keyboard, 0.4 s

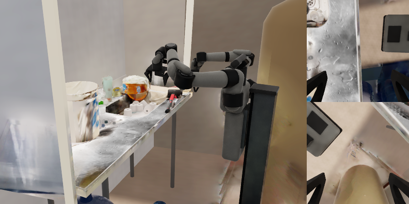R 268 643 2026, -7 100 -2, -28 0 96, 89. L 25 504 1714, 4 96 27, 90 9 -43, 89. Base. Camera 796, 0 34 94, 100 0 0

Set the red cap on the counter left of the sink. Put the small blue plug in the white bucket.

B 19 -3 0.6
